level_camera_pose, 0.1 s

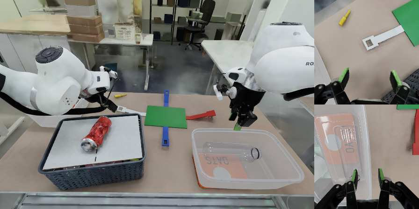R 318 408 426, -1 100 0, 1 0 100, 48. L -201 449 550, 21 87 45, 84 8 -54, 84. Camera 555, 3 61 79, 100 -5 0
R580602356499600500501500600048 L450612387521587545584508446084

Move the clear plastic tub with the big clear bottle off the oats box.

R580604356499600500501500600048
